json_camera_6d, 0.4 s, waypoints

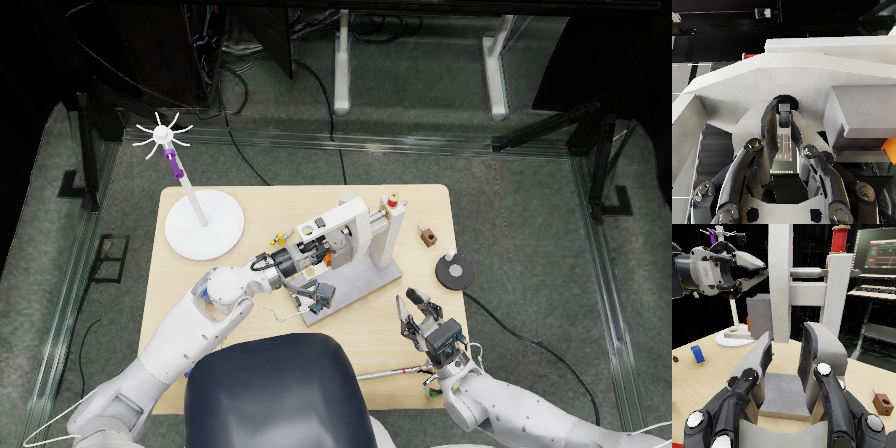R 138 143 1044, -55 -83 8, 82 -51 27, 23. L 8 24 1050, 87 -43 23, -2 44 90, 10. Camera 1255, 2 -44 -90
{"right": {"position": [0.138, 0.143, 1.044], "rotation": [0.182, -0.214, -0.960, 0.817, -0.509, 0.269], "gripper": 0.023}, "left": {"position": [0.008, 0.024, 1.050], "rotation": [0.485, 0.789, -0.378, -0.021, 0.443, 0.896], "gripper": 0.010}}

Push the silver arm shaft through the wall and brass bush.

{"right": {"position": [0.138, 0.144, 1.044], "rotation": [0.182, -0.214, -0.960, 0.817, -0.509, 0.269], "gripper": 0.023}, "left": {"position": [0.010, 0.023, 1.050], "rotation": [0.480, 0.789, -0.384, -0.029, 0.452, 0.892], "gripper": 0.021}}
